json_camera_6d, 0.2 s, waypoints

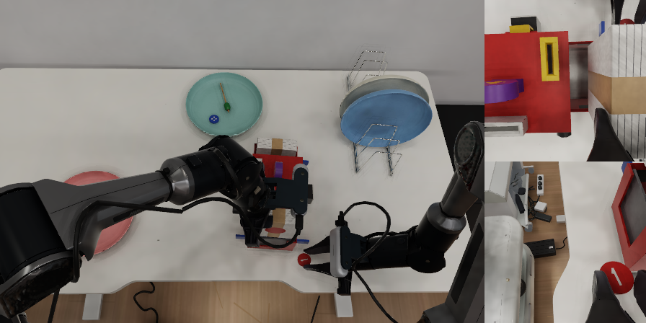R 140 201 790, -78 23 58, 8 -88 47, 27. L 41 100 707, 24 44 86, -8 90 -44, 28. Camera 854, 2 -44 -90
{"right": {"position": [0.140, 0.201, 0.790], "rotation": [-0.615, -0.413, -0.672, 0.082, -0.881, 0.466], "gripper": 0.027}, "left": {"position": [0.041, 0.100, 0.707], "rotation": [0.967, -0.037, -0.252, -0.080, 0.896, -0.437], "gripper": 0.028}}

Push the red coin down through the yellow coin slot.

{"right": {"position": [0.140, 0.198, 0.793], "rotation": [-0.618, -0.401, -0.676, 0.080, -0.888, 0.453], "gripper": 0.022}, "left": {"position": [0.041, 0.100, 0.707], "rotation": [0.967, -0.037, -0.253, -0.079, 0.896, -0.437], "gripper": 0.017}}
